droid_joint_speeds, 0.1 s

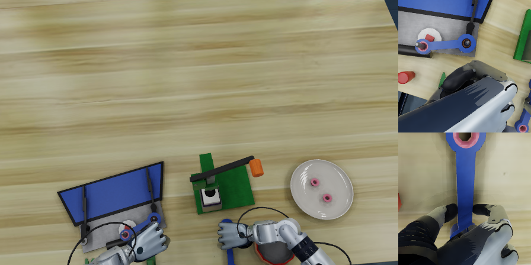R joints -22 -36 34 -1 -81 -58 3, 192 -26 14, 9 7 -99, -3 100 6, 16, tips 10 80 134, 12 109 133, -1 78 86, -15 79 84, -29 84 78. L joints 37 83 21 -31 60 -36 15, 192 175 134, 29 4 -96, 36 -93 7, 28, tips -5 79 133, -8 120 132, 4 82 83, 18 84 81, 32 88 73. Camera 71 45 1030, 43 0 -90, -5 -100 -2

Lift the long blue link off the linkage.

[0.00, 0.00, -0.02, -0.01, 0.02, -0.01, 0.02, 1.00, 0.000, 0.000, 0.000, 0.000, 0.000, 0.000, 0.000, 0.000, 0.000, 0.000, 0.000, 0.000, 0.000, 0.000, 0.000, 0.00, 0.00, 0.00, 0.00, 0.00, 0.00, 0.00, 0.65, 0.000, 0.000, 0.000, 0.000, 0.000, 0.000, 0.000, 0.000, 0.000, 0.000, 0.000, 0.000, 0.000, 0.000, 0.000]
